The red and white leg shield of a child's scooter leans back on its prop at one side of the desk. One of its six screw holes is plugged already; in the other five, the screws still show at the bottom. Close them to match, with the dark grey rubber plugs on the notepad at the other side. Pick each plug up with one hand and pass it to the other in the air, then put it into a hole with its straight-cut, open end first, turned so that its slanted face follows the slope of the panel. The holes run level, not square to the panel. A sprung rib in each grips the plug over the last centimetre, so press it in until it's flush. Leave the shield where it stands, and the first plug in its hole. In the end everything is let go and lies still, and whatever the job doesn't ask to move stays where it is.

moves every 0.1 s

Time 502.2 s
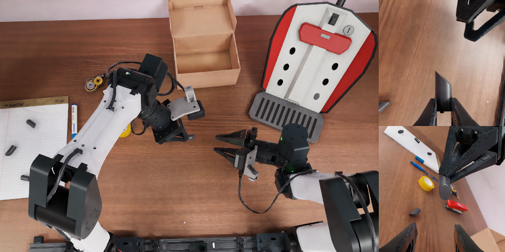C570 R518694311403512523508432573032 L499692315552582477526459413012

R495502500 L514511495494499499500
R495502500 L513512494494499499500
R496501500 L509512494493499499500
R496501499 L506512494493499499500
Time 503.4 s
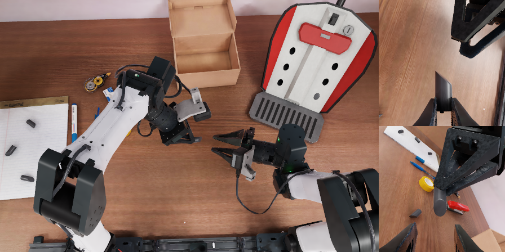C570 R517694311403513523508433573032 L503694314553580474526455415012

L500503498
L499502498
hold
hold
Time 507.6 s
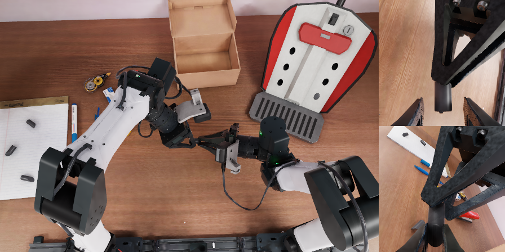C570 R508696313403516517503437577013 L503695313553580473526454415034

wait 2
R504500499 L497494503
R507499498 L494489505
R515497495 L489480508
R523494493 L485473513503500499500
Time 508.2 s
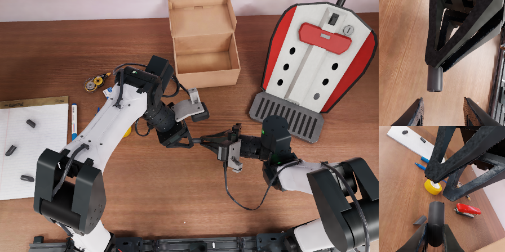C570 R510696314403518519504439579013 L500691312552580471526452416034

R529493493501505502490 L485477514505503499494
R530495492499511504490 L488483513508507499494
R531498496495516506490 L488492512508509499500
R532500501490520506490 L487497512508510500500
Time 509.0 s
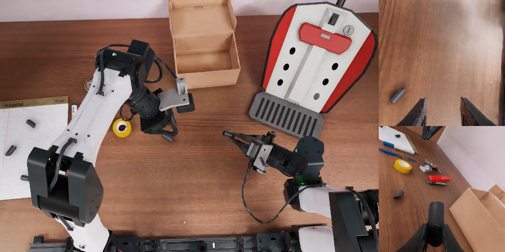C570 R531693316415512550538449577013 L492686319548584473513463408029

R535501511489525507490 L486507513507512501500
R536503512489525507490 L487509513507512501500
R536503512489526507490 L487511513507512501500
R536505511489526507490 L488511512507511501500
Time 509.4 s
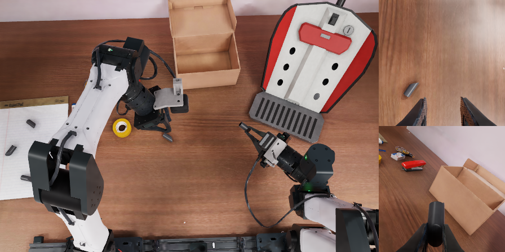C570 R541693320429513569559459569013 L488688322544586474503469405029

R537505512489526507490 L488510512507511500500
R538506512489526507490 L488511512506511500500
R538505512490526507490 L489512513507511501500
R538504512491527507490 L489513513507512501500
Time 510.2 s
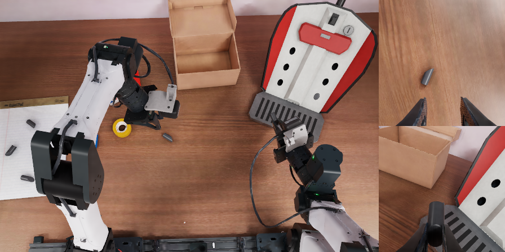C570 R561697327467527591591482538013 L482694326538589474482480404029

R541494519495528505490 L491517511506511501500
R542496518494528505490 L491518512506511501500
R541496518494528505490 L492518510506511501500
R541497517494528505490 L492520508505511501500
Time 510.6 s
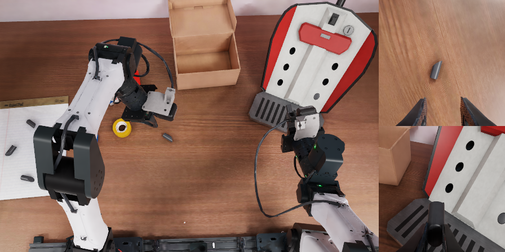C570 R571697332490535593598489515013 L481698329535591477472487405029

R540499516494528506490 L493521506504511501500
R540500516494528506490 L493523503503511501500
R539501517494528505490 L494526501502511502500
R538501517494528505490 L494527499501511502500
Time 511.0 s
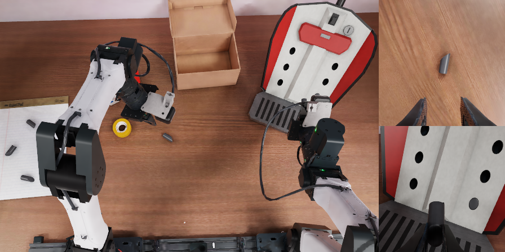C570 R581699337512545589599494490013 L480702332532593480461494408029

R537501517494528505490 L495527498501511502500
R536501517495528505490 L497527497501512502500
R533503519497522503490 L499526495500509502500
R528504518500515502490 L500525495499506502500
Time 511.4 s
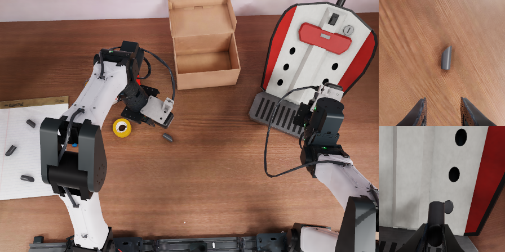C570 R590701343529553580594497467013 L479707333529594481453497412029

R522506515500510501490 L501522494498503501500
R517503511501507500490 L501518493497502501500
R513500512502504499490 L504519492496502501500
R511499511502503499490 L506520492497502501500
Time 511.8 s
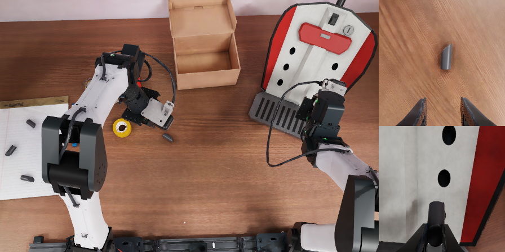C570 R594704347533554577593498462013 L479710333529594482452498413029

R510500511 L506520492496501501500
R508500510 L506519491496501501500
R507498508 L504516493496500501500
R507499507 L504516492496500501500
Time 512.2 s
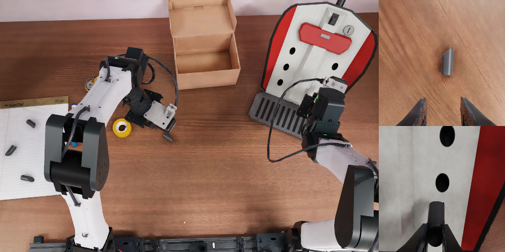C570 R595705349534554577592498461013 L481712332529594482450498413029

R507499508 L504517492496500501500
R508500510 L505518491496499501500
R506500508 L505516491496499501500
R505498506 L503514492495499501500
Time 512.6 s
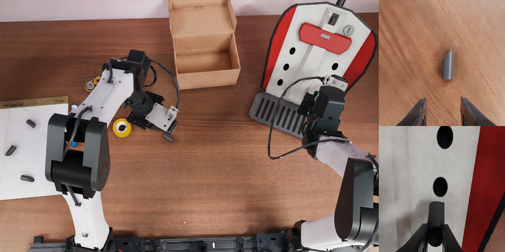C570 R596707351534554577592498461013 L482714332528594482450499414029

R504497504 L502511493496499501500
R503496504 L502511494496499501500
R503496504 L502510494496499501500
R503496504 L502510494496499501500
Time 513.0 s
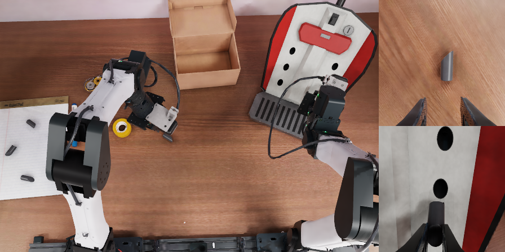C570 R596706351534554577592498460013 L482715331528594481450497414029

R503498502 L501509494496499501500
R502499501 L501506496
L501502499
hold
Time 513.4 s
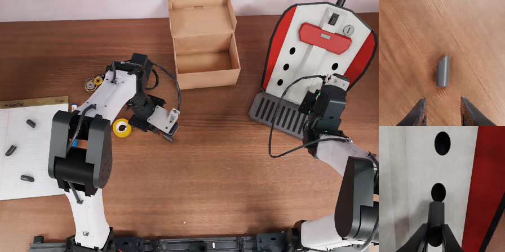C570 R597706352535553577592498460013 L482717330528594478450495413029

hold
hold
hold
R501501502 L501505500501501500500
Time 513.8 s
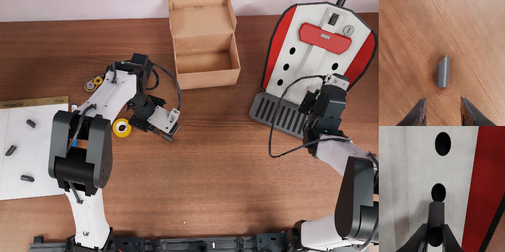C570 R597706352535553577592498460013 L482717330528594478450495413029

R502503504501499499490 L503510499501503500500
R503504505 L504514497500504500500
R503505505 L504516495499505500500
R502504505 L503515496499504500500
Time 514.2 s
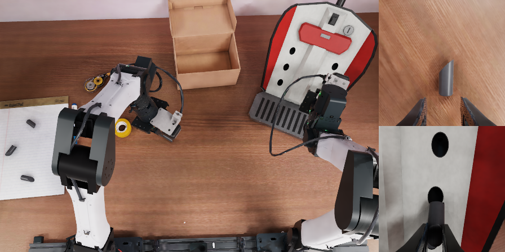C570 R598707353536552578592497460013 L484722330527594478449495414029

R502502506 L502513496500503500500
R501503504 L501510497
R500506503 L501508496
R500506502 L500505497
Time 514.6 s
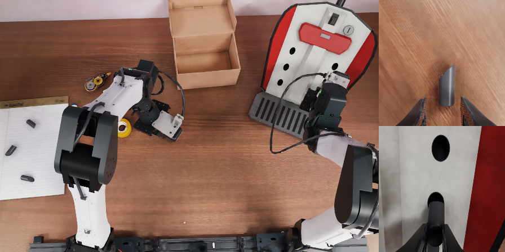C570 R599707355536551578592497460013 L485725330527594478448495415029

R500506500 L500503497
R500505500 L499502498
R501505501
R502505503
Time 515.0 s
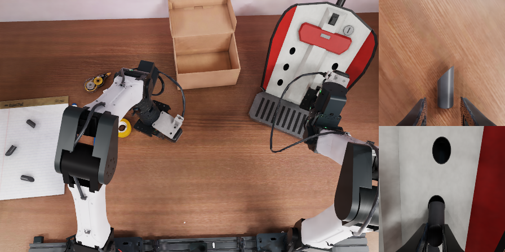C570 R599708356536551579592497460013 L485725329527594478448495415029

R502505503
R502504504
R502504504
R502503504
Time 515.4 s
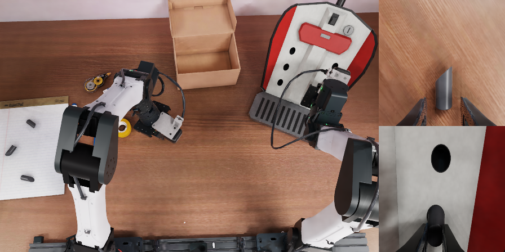C570 R600708358536550579592497460013 L485725329527594477447495415029

R501502503
R501502502
R501502502
R501503501
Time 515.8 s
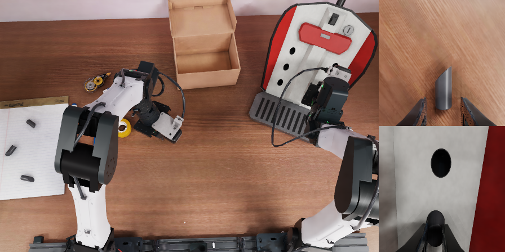C570 R601707359536551579592497460013 L484725329527594477447495416029

R501502501
R500503501
R500503501
R500502501
R500502501
R500503501
R500502501
R500502501
R500502501
R500502501
R500502501
R501502501
R500500500 L500500500500500500479
R499497500 L500500500500500500479
R499498500499499500524 L500500500500500500492
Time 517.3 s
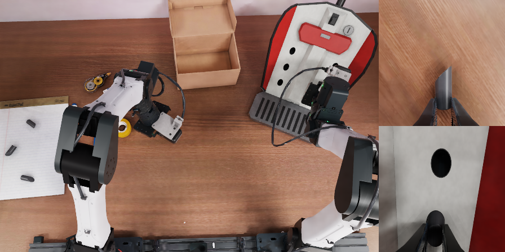C570 R601707359536551578592497460016 L484725329527594477447495416012

R500498500500499500524
R499498500500499500516
R498499499
R498499499 L500499500500500500504
R498499499 L500500500
R497491498 L500494500
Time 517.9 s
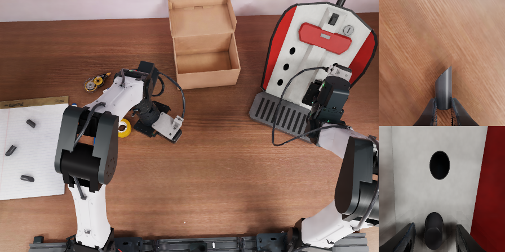C570 R601707359536552578592496460035 L484725329527594477447495416012

R496483497 L500489500
R495481494 L501482502
R495479495504500500500 L501476503
R495486493 L502473508503500499500
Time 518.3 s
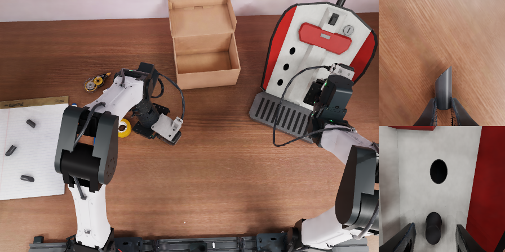C570 R601703358536551578592497461035 L484724326526593473447490416012

R495495490 L503471512506500499500
R494501488 L503471513507500499500
R494506487 L503474512506500499500
R493508487 L504477512507500498500
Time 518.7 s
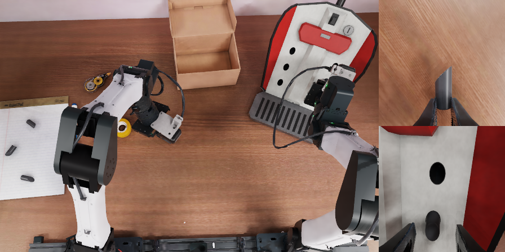C570 R600702356536551578592497461035 L484722327525593473447490416012

R493509487 L504479511506500498500
R493507489 L503480510506500498500
R493504491 L503480511506500498500
R493502493 L503480511506500498500
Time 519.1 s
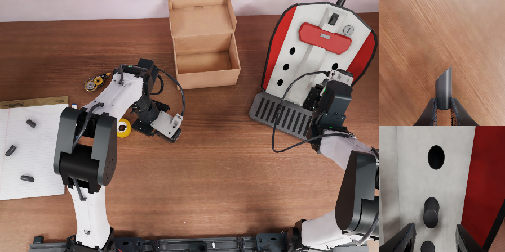C570 R600705354535552578592496461035 L484720328526593474447491416012

R494501494 L503483509506500498500
R495500495 L502489505503500499500
R495500494 L501496502
R496499496
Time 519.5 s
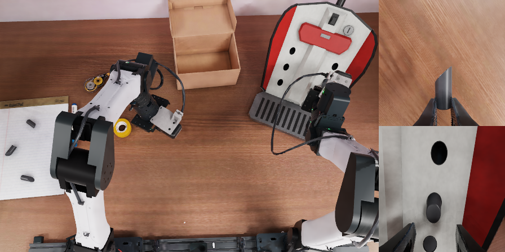C570 R599705353535552578592497461035 L484716330527594478447496416012

R498499498 L501502499
L501503499
L501503499
L501503499
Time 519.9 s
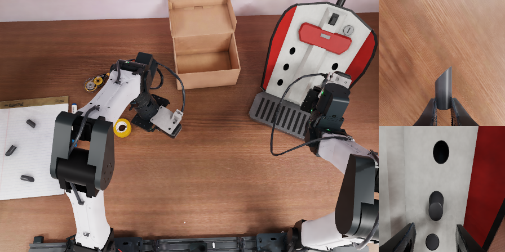C570 R598705353534552578592498461035 L484716330527594478447496416012

L500503499
L501502499
L501502499
L500502499
